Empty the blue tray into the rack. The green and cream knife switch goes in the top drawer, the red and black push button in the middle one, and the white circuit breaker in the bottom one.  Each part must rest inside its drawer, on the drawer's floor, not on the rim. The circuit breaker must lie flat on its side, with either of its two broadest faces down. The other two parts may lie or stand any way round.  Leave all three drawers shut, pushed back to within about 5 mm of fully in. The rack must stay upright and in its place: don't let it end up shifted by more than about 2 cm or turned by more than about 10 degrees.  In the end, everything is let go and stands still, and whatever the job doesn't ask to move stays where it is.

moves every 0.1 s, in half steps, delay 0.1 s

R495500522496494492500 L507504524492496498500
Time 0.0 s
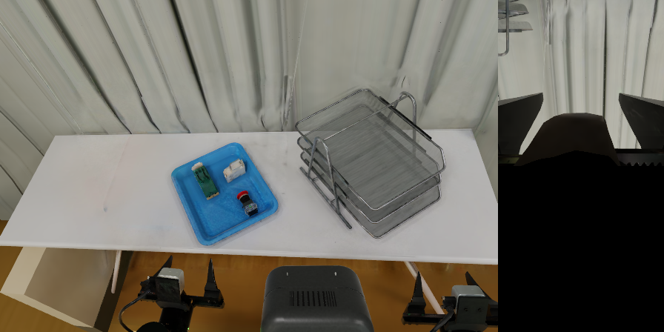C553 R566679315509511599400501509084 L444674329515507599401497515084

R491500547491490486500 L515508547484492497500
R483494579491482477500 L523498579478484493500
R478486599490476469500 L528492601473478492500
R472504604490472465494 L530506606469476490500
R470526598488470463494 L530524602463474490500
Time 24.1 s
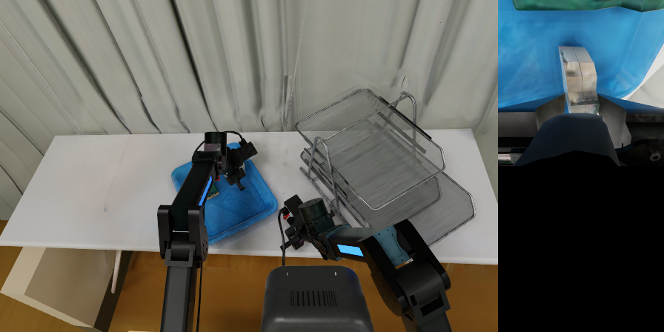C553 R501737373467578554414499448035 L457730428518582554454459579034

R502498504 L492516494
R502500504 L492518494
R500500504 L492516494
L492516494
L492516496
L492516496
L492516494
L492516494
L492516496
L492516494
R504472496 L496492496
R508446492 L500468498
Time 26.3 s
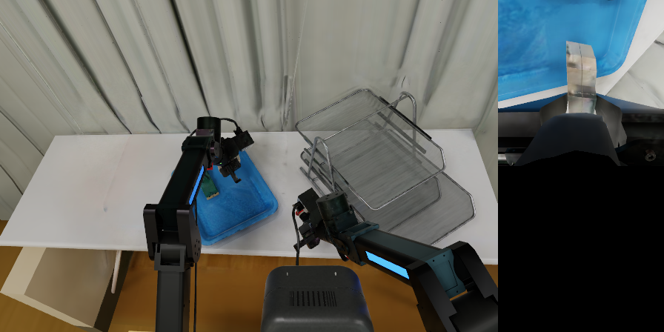C553 R509715364467577555414500449035 L456711421517585551454461580029

L500484506
L498486504
L498486506
L498486506
L500488506
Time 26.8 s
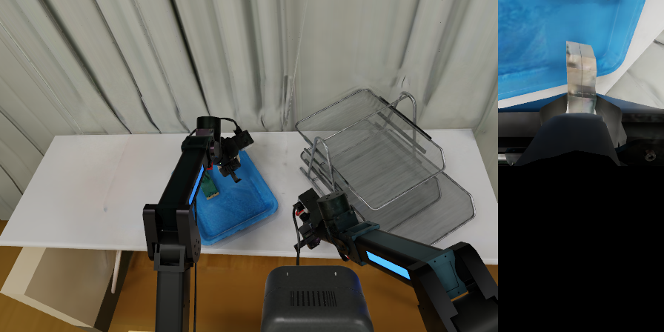C553 R509715363467577554414499448035 L456711421516585551454461580029

L500488506
L500488506
L498488506
L500488506
L500486506
R521488483500506500500 L508486498504490494500
R542476465500510500500 L515486489503482486500
R552468463500514500500 L521484489503478482500
R554468463500514500500 L523482491505476480500
R556470459500514500500 L523482489505476480500
R556472461500514500500 L523484489503476480500
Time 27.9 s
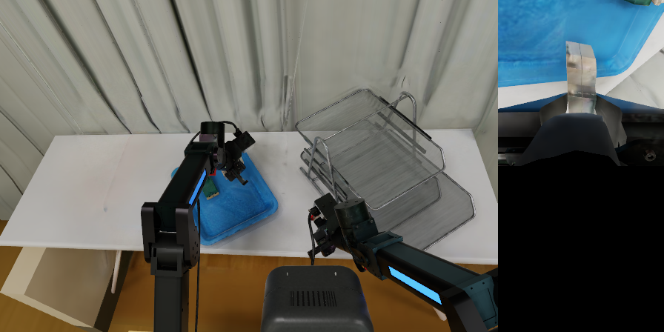C553 R519709355470577556411499454035 L459711416518584552440468573029

R556472461500516500500 L523484491503476480500
R558470461500516498500 L523484489503474480500
R556470461498516498500 L521484489503476482500
R560474464498516498500 L521482491505476482500
R564476464498518500500 L519482489505474480500
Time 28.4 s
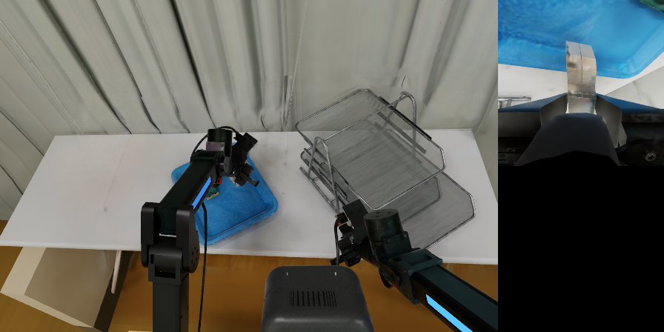C553 R532701345476577560407499464035 L465711411520583553424479561029

R564476468500518500500 L519484491505474480500
R567480480500518500500 L521484491505474480500
R574488492500520500500 L521484491503474480500
R572490496500518500500 L521482491503476482500
R567498512500518500500 L519484491505476482500
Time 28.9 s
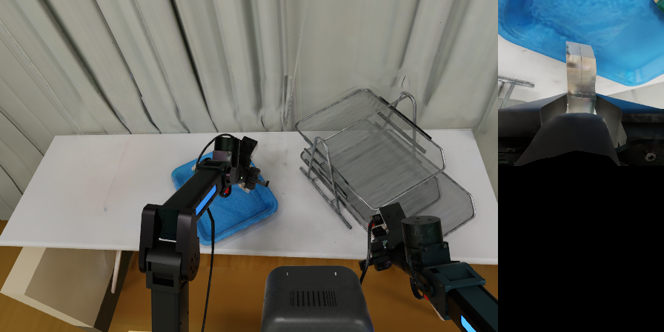C553 R549696340486577563402499479035 L470712406521581555411492545029

R564506528500516500500 L519486489505474480500
R562508536500516500500 L519486491503474480500
R561506545504516500500 L519484491503476480500
R559506549504518500500 L519484491505476480500
R557508549504516500500 L519486491505476480500
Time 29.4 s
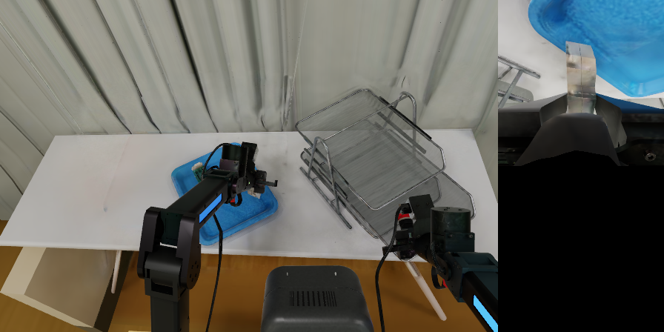C553 R564699346495578562400499493035 L475712400522579557404506529029

R549522549504514500500 L523488489503472476500
R541536552504514500500 L525488485502470472500
R524526537504510500500 L518486493503478480500
R512526529506506500500 L520488493505476480500
R502536530506502500500 L521490489504472474500
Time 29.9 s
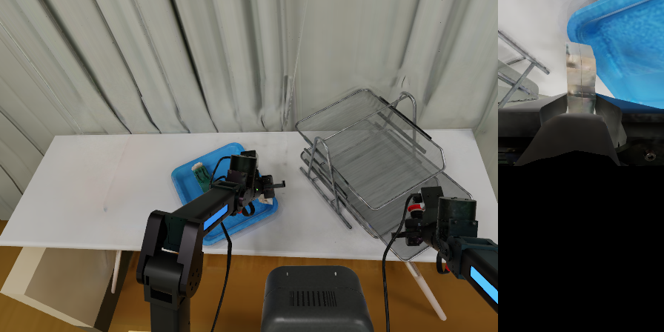C553 R573707354500578562400499502035 L480713395524577559403523510029

R501538522 L529492482502468468500
R499528512 L531492482502468466500
R500508508 L531490482502466466500
R500500506 L529492482502466466500
L527492484502466466500
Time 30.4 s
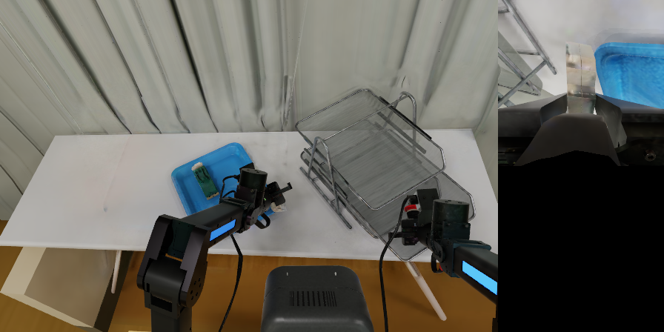C553 R573714357500577564400499502034 L487716387527574562411544487029

L527492484502466466500
R500500502500502500526 L527492484502466466500
R500500502500502498526 L529494482502466466500
R500498502500502498518 L531502482504470470500
L531504486505474476500
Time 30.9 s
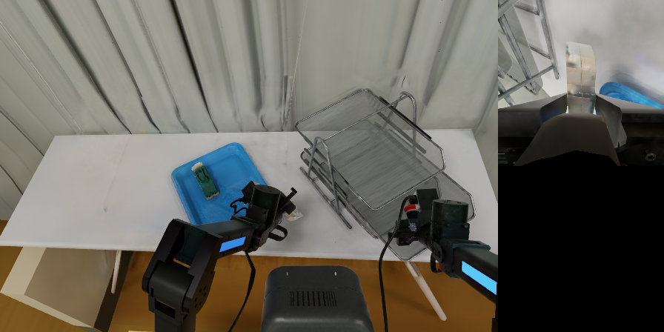C553 R573714358501577564400499502058 L494719380530570565430563465029

L527504490505478480500
L512502499505484488500
L506506502506490496500
L504506504506494500500
L508508502506496500500
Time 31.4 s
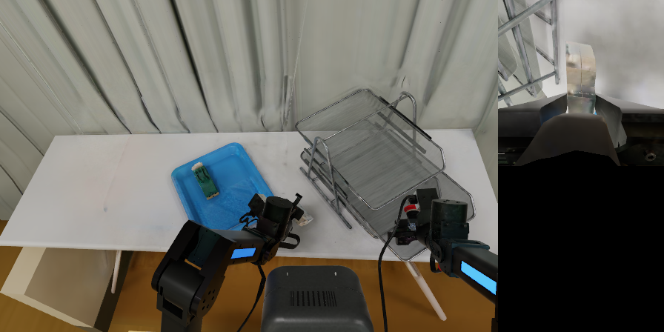C553 R573714358501577564400499503059 L500721376530567568441569458029

L506508502
L504506504506496500500
L504504504506496502500
L504504502506496502500
L504502502506496502500
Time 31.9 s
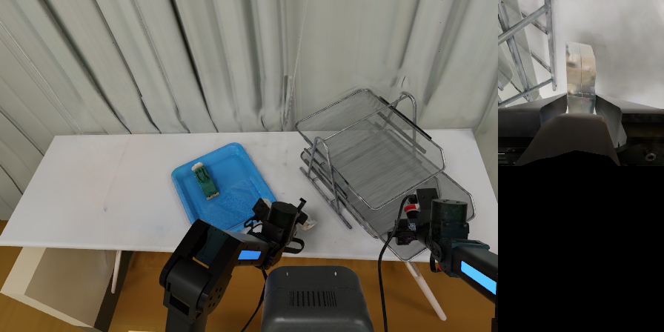C553 R573714358502577564400499503059 L502725375530567568441569458029

L500498506506496500500
L496494508504496500500
L496492508
L496494508
L497492510506498502500
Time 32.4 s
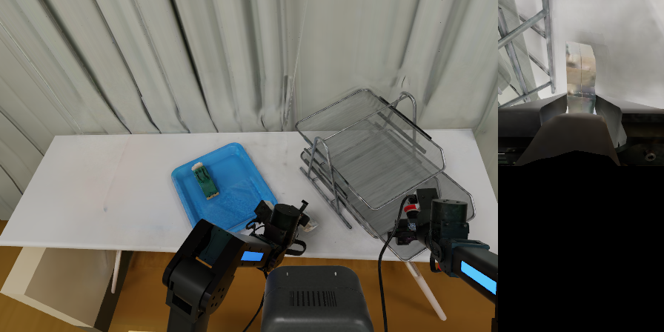C553 R573714358502577564400499503059 L503726374530567568442569458029

L497492510506498500500
L497492510506498500500
L497492510506498500500
L496492508
L496492508
L496494508
L496494508
L496492508
R499474486 L496492508
R500446472 L496494508
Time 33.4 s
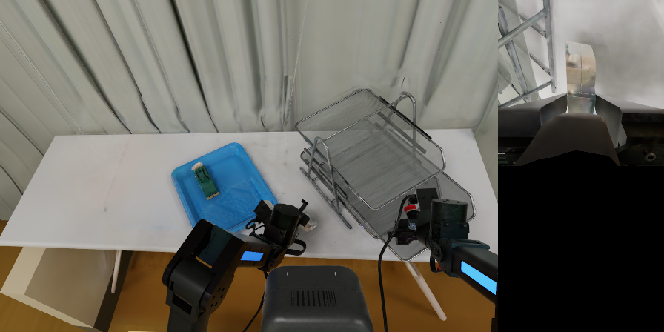C553 R573713357502577564400499503059 L503726374530566569442570458029

R500450472 L496494508
R490466465502492494500 L496492508
R477470455507482488500 L496492508
R468476462515474481494 L496492508
R464488472519470477494 L496494508
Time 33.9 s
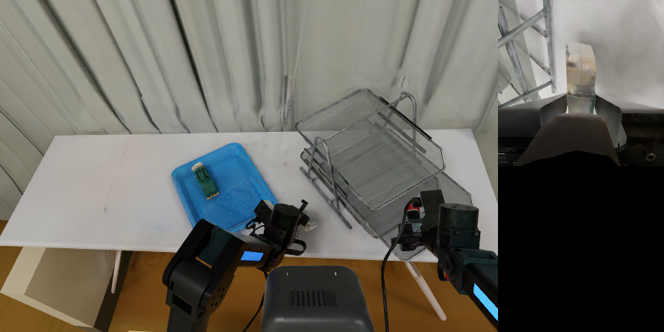C553 R570701349501573568400506495058 L503726374530566569442570458029

R461498478521468475488 L496494508
R463494482522468473491 L496494506
R463494482522468473490 L496496504
R463492482522468473494 L496496504
R463492480523468475491 L496502504
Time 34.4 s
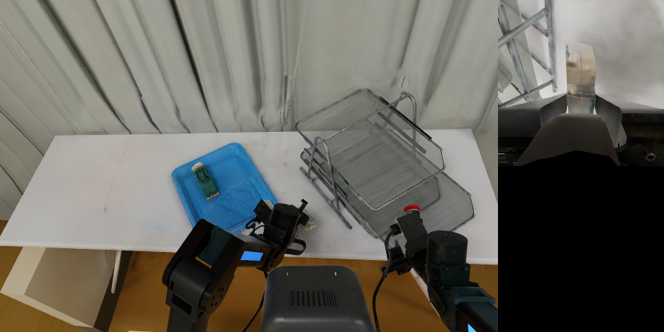C553 R560702343496563578407527473042 L503726375530566569442570458029

R461492480525468475494 L496510506
R463500482525468475491 L496514506
R467506486525468475494 L496516504
R488518499517478483500 L498510506
R502526508512486491500 L498506506
